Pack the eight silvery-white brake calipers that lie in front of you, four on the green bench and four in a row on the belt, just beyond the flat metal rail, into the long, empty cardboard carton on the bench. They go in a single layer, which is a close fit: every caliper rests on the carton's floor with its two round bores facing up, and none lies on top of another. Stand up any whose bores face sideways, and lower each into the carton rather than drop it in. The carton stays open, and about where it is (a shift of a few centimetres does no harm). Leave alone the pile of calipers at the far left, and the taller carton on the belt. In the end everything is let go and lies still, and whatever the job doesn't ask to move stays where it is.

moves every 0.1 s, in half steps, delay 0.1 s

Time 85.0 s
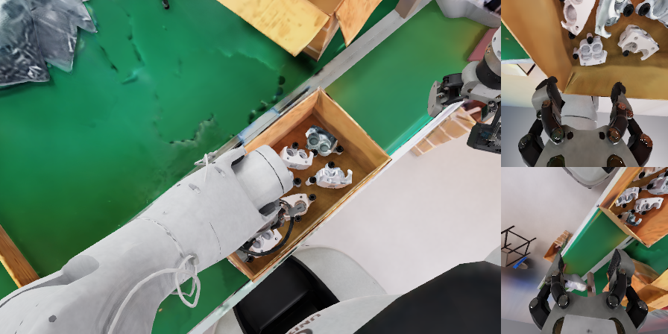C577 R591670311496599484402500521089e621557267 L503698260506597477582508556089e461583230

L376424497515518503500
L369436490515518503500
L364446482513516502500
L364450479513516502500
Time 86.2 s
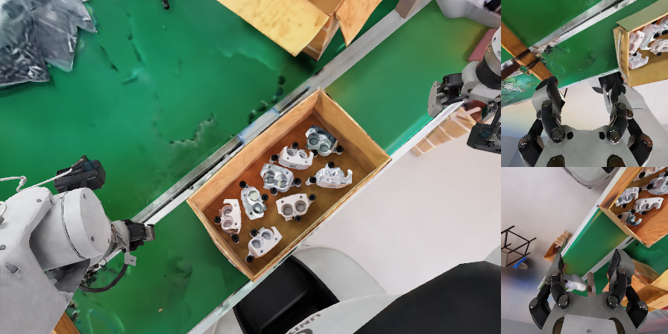C577 R591670311496599484402500521089e621557267 L447673256500600500595500531089e437559195

hold
hold
hold
hold
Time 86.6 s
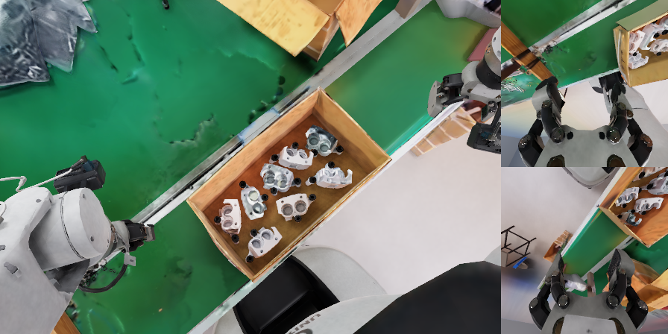C577 R591670311496599484402500521089e621557267 L447673255500600500595500531089e437559195

hold
hold
hold
hold
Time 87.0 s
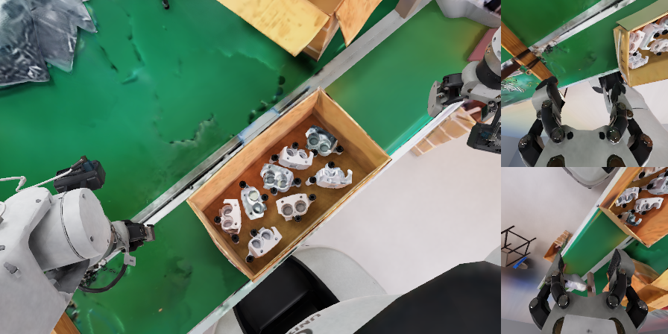C577 R591670311496599484402500521089e621557267 L447673255500600500595500531089e437559195

hold
hold
hold
hold
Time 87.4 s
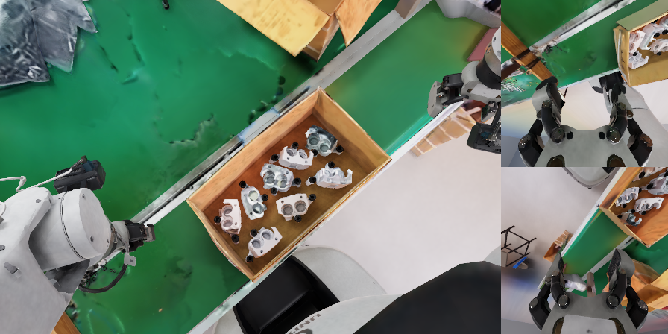C577 R591670311496599484402500521089e621557267 L447673255500600500595500531089e437559195

done
